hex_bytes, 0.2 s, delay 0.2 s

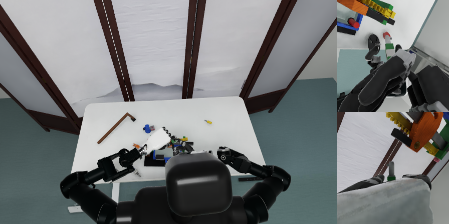R 31 960 476, -48 4 88, -74 52 -43, 32, tips -18 138 186, -13 183 189, -25 143 149, -46 148 144, -68 151 138. L 21 926 459, 72 69 6, 61 -67 42, 12, tips 45 122 189, 46 177 194, 49 130 148, 69 134 140, 89 138 129. Camera 1182, -1 82 57, 100 1 0

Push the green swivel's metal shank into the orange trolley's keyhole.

7FF804741800800800951800800800800800800800800800800800800800800800800800800800800800FFF800800800800800800800800800800800800800800800
